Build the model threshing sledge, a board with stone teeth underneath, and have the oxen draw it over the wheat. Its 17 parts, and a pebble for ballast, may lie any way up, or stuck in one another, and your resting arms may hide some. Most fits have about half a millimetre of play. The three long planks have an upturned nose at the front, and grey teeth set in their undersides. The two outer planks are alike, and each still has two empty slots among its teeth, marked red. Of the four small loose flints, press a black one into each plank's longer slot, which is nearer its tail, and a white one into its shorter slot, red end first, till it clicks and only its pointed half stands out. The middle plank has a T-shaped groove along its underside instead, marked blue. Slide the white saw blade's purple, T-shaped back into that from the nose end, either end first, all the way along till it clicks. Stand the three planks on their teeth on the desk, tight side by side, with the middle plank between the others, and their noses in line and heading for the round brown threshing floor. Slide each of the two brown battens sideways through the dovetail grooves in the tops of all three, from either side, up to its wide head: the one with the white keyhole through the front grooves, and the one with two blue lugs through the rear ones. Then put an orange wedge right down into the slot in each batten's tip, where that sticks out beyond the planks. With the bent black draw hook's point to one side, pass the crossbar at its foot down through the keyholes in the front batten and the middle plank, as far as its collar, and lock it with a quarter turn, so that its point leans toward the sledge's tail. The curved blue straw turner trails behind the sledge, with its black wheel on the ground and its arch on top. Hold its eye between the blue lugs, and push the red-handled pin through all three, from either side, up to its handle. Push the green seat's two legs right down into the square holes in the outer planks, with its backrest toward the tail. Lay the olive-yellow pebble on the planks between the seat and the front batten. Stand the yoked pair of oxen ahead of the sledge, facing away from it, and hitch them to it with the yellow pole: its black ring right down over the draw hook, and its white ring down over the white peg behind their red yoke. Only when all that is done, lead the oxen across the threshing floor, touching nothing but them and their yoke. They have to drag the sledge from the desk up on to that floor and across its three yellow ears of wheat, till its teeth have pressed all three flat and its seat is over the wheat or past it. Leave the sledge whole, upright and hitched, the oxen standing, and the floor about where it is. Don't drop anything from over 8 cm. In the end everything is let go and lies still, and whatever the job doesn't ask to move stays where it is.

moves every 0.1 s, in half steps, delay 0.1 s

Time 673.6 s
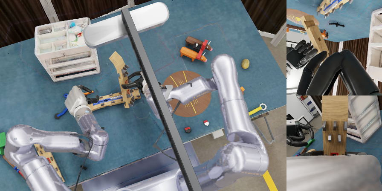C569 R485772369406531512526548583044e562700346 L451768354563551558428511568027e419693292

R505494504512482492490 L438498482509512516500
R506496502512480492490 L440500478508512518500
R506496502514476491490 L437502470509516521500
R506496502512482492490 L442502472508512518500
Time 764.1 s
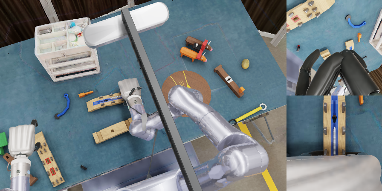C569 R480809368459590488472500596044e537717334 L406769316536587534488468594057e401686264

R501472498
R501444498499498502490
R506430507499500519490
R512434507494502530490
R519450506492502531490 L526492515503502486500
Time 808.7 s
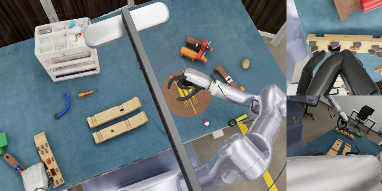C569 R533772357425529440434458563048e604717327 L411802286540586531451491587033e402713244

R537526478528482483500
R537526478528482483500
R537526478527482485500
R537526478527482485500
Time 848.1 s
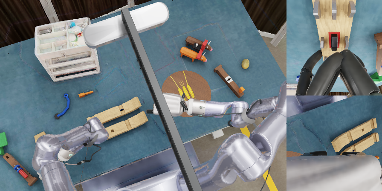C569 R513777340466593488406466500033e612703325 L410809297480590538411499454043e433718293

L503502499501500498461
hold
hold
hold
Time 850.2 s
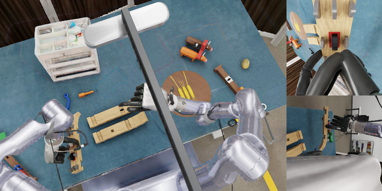C569 R487743334414539468461408492055e588731328 L441775309564567539434573483043e406688276

L539462522504506467490
L541462521505508465490
L544464520505508465490
L541464521505508465490
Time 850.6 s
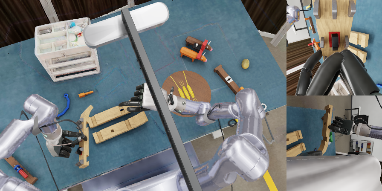C569 R487743334414539468462408492055e588731328 L449768312579550536451586489043e404688273

L544464520503508465490
L546464520503508465490
L548464519503510465490
L548464519503510465490
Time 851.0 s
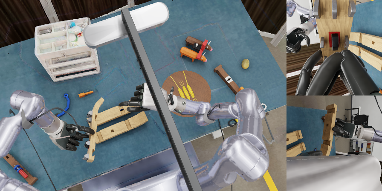C569 R487743334414539468462408492055e588731328 L459760317592524530476597496043e405692273

L549462517502510464490
L549462517502510464490
L545466518503510467490
L539472516502508473490
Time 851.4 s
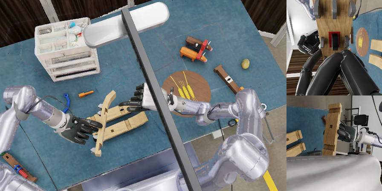C569 R487743334414539468462408492055e588731328 L467754320597503523497600499043e407697276

L534476512503506477490
L522486504501504487490
L516488504500504489490
L516486504501504487490
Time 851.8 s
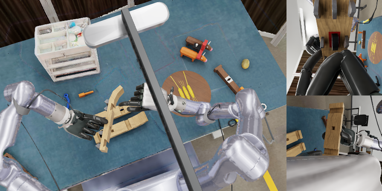C569 R487743334414539468462408492055e588731328 L471750322598492520508600500043e409700279

L517486505501504487490
L516488502500504489490
L516488504499504491490
L516488504499504491490
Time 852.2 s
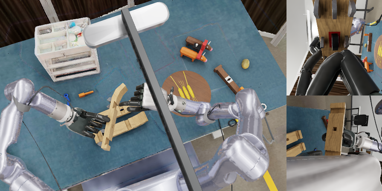C569 R487743334414539468462408492055e588731328 L474748323597485518515599501043e410702280

L516488504500504489490
L513492501501502492490
L507496499
L504496500
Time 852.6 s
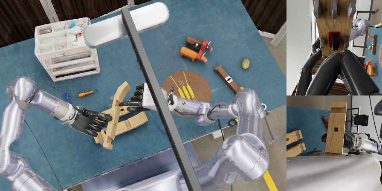C569 R487743334414539468462408492055e588731328 L475747324597481516520598501043e412702282

L503496499
L503496499
L503498499
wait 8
R490506494
R478512489
R480512490
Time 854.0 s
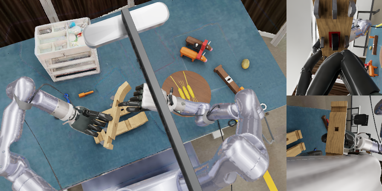C569 R485744333413539469462408493055e586732328 L476747323597480516520598501043e412703282

R484508491
R486506492499500502500
R486506492
R488504493
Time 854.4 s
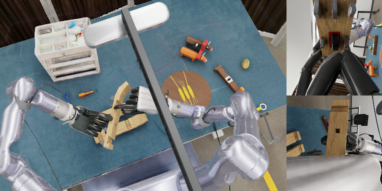C569 R482746332413538468462408493055e583735327 L476747323597480516520598501043e412703282

R487504495
R487504495
R493502497502500501491
R496502499500500500491
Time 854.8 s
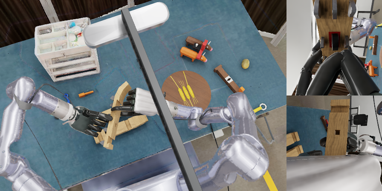C569 R480747331413538469462408493055e582736326 L476747323597480516520598501043e412703282

R498500499500498500488
R499500497500498500490
R500502500501500498460
R500502500501500498460
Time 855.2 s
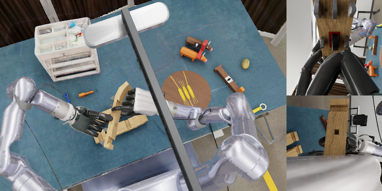C569 R480746331413537468463407493045e581736326 L476747323597480516520598501043e412703282

R501502498501500498460
R500502500500500500460
hold
hold
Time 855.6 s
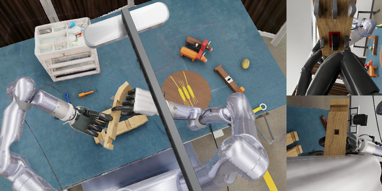C569 R480746331413537469463407493045e581736326 L476747323597480516520598501043e412703282

hold
hold
L500498500500500500514
L502498501500500500505
L500500500500500500515
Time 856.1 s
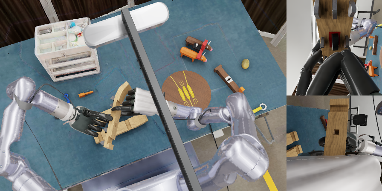C569 R480746331413537468463407493045e581736326 L476747323597480516520598501044e412703282

L500500500500500500514
L500500500500500500508
hold
L482504497
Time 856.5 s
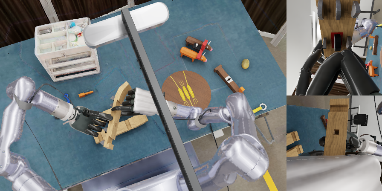C569 R480747332413538469463408493045e581736326 L476747324597480517520598501051e411703282

L468508494
L465510495
L479506498
L484506498
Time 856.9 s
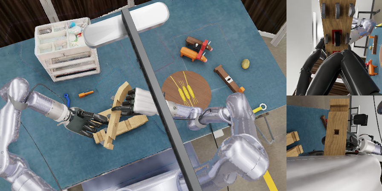C569 R480747332413538469463408493045e581736326 L471747323596479516521598501052e411702281

L483506495
L482506497
L484506498
L484508496
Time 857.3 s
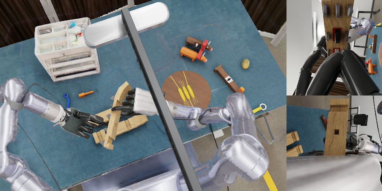C569 R480746331413538468463407493045e581736326 L467748322596479516521598501052e411702281

L484506496
L486506497
L492506499
L496504499
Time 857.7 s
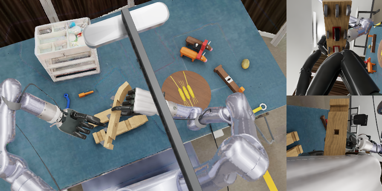C569 R480746331413538468463407493045e581736326 L465749322596479516521598501052e411702281

L498504499
hold
hold
hold
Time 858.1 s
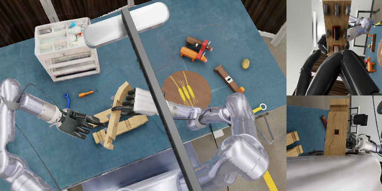C569 R480746331413538468463407493045e584734327 L465749322597480517520598501052e411702281

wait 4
R515502521492506488490
R532504545482514475490
R538512561478520470490
R535516557478518470490
R529520552478518470490
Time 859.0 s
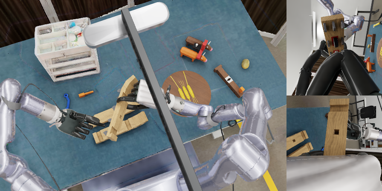C569 R486747340418549471447416510045e595726328 L465749322597480516520598501052e411702281

R525524551478518470490
R516526545477516471490
R513530544477516471490
R504534538477516471490
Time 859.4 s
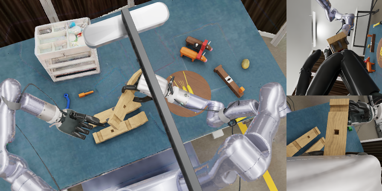C569 R490753350427562471432434532045e603717328 L465749322597480516520598501052e411702281

R500538537475516471490
R493544529474514473490
R487548527474514474490
R479550520472514474490
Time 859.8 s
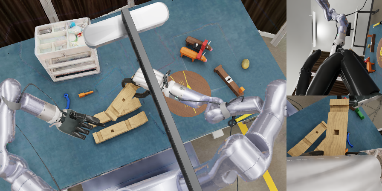C569 R489763358438572469425456549045e601713331 L465749322597480516520598501052e411702281

R474550516471514475490
R470550511468514477490
R471554514471516475490
R469556518474518474490
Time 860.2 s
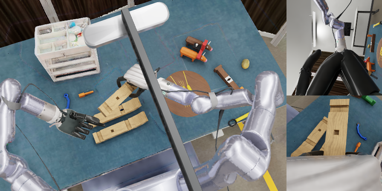C569 R484772360446575461425478562045e591710337 L465749322597480516520598501052e411702281

R468558520478520474490
R464558516483522474490
R461560510486524475490
R473538502491514486490
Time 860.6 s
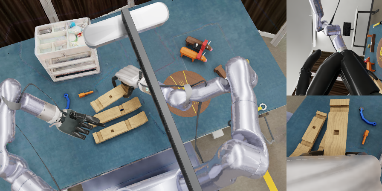C569 R477785364454579459434501576045e570704345 L465749322597480516520598501052e411702281

R473536502494516487490
R468548511495524481490
R468538498495516485490
R475532499497512490490
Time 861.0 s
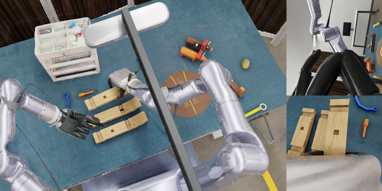C569 R471794365458582462446511583045e551705343 L465749322597480516520598501052e411702281

R480534507497514490490
R480532501497512490490
R483526500497510492490
R489514500499506497490
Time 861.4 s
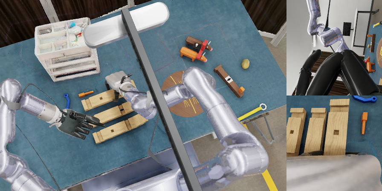C569 R468800366460585465454515587045e543708340 L465749322597480516520598501052e411702281

R492510499
R496514500
R497514501
R498516499
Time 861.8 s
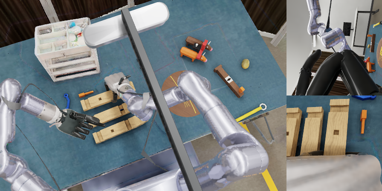C569 R468802366460585465454515588045e541710339 L465749322597480516520598501052e411702281

R498516499
R498514499
R498510499
R497504501
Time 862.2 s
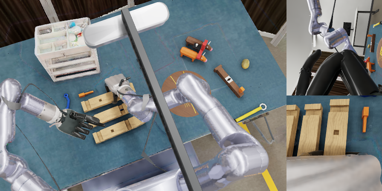C569 R468805366460585465454515588045e541712338 L465749322597480516520598501052e411702281

hold
hold
hold
hold
R497510501498496499490
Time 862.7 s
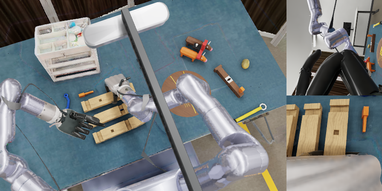C569 R468805366460584465454515588045e540712338 L465749322597480516520598501052e411702281

R497520501499492497490
R498516499501496498514
R499506497
R501504496498500499511
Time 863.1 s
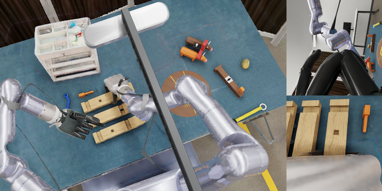C569 R467807367461585464452515586046e540713337 L465749322597480516520598501052e411702281

R501502496498500499505
hold
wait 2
R502500501500500500512
R502500501500500500512
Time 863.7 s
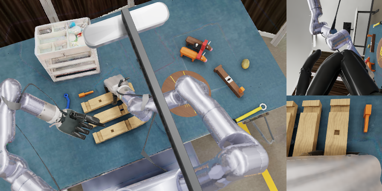C569 R467807366462585463452516586052e540713337 L465749322597480516520598501052e411702281

R501500503500500500508
R501500503500500500505
R504490506
R511478511
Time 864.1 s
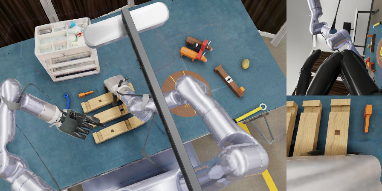C569 R467807366462585463452516586057e541712338 L465749322597480516520598501052e411702281

R514474514
R514474514
R507484509
R503494503
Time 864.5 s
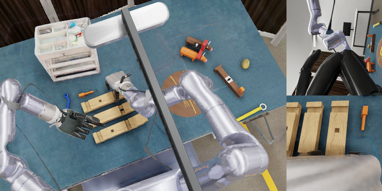C569 R469802368462585463452516586057e543709340 L465749322597480516520598501052e411702281

hold
hold
hold
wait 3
R499500502500500500527 L482502497512504509500
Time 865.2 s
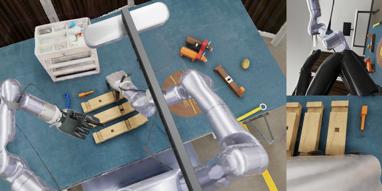C569 R470802368462585463452516586057e543708340 L465749322597480516520598501052e410701280

R499500502500500500527 L465504495524508520500
R485488483493510495516 L454506497531508525500
R473478465487518490507 L451506498531508525500
R469492460488516491500 L451506498529508525500
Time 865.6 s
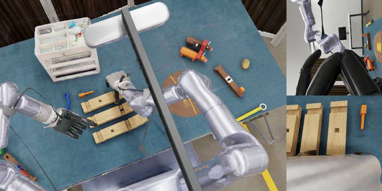C569 R467800366463585462458521588083e539707338 L458751320600493507506598519052e406698274

R479516461493512491500 L452504496529508525500
R492528471496506494500 L452504496530506523500
R497526481 L452504496532506523500
R506516485 L452506496531508525500
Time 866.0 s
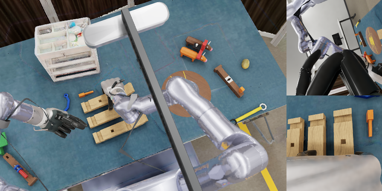C569 R465803360463585461464525590083e532708335 L449752320600509501492592539052e401694264

R511508478 L452506496529508525500
R512504475 L471502497516504513500
R512502475 L489500500505500504500
R512500477
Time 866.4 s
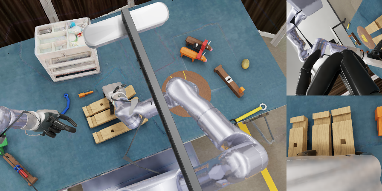C569 R467804354463584461464526590083e532709334 L443753319598519499484585551052e399692257

R512502475
R514502475
R514502475
R512502477
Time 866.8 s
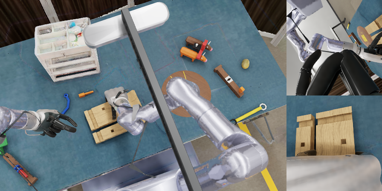C569 R469804350463585461464525590084e533709335 L443753319598519499484585551052e399692257

R511502478
R509502482
R507502483
R501486496
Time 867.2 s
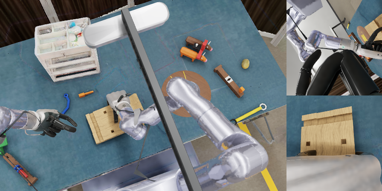C569 R471803347464585461464525590084e533708335 L443752319598519499484584551052e399692257

R494472509
R493476512
R497478503
R500476496
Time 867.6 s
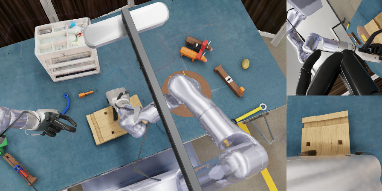C569 R470799348464585461464526590084e533705336 L443752319598519499484584551052e399692257

R497474501
R499480502
R500484500
R500486500
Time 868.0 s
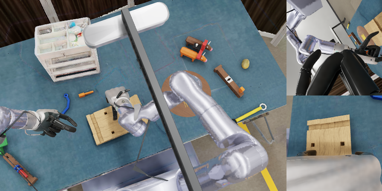C569 R470795348464585461464525590084e534702337 L443752319598519499484584551053e399692257

R498486499
R498484499
R500488500
R500494500
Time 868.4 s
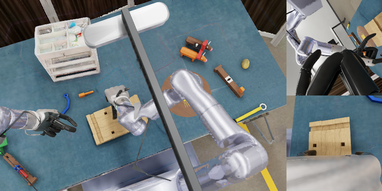C569 R470792348464585461464525590084e534701337 L443752319598519499484584551053e399692257

hold
hold
hold
R519488516506504502478
R542476534510508506478
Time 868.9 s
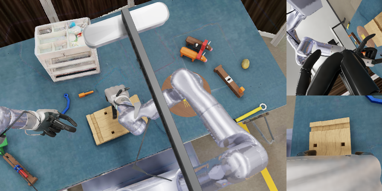C569 R471791348462585462464525590078e536700338 L443752319598519499484584551053e399692257

R550474546515508506491
R550476546515508506478
R551474544512508507476
R551476544512508507493
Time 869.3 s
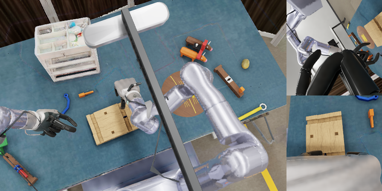C569 R481785357456585473469514594042e543697342 L443752319598519499484584551053e399692257

R550474542512508507500
R553474541512508507500
R555474546514510508500
R534486529509506504500
